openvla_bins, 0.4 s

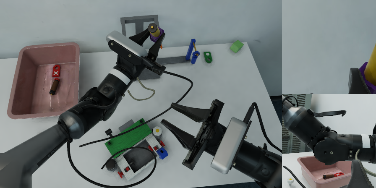R 64 44 404, -86 -48 14, 50 -84 19, 33. L 36 -148 500, 59 -78 21, 81 57 -14, 28. Camera 703, 0 -45 -89

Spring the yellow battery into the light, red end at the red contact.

111 116 133 134 115 105 81 113 166 112 122 141 162 40
